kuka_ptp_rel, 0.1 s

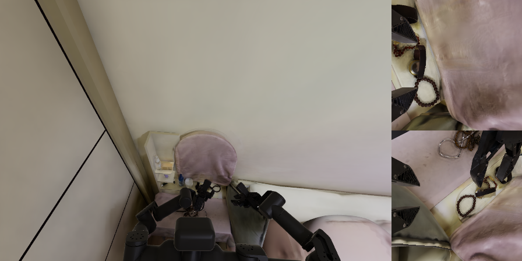R joints -36 -92 40 -130 -70 50 18, 395 -280 210, 32 39 -87, 79 -62 1, 33. L joints -38 15 -56 -106 80 49 65, 480 -94 151, 67 -28 -68, -39 -92 0, 71. Camera -56 3 1339, 69 3 -72, 8 -100 4

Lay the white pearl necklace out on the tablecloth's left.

R: GRIP(33.7)
L: PTP_REL {A1 0.82, A2 0.44, A3 -0.17, A4 -1.20, A5 0.22, A6 0.10, A7 0.45}
L: GRIP(63.0)
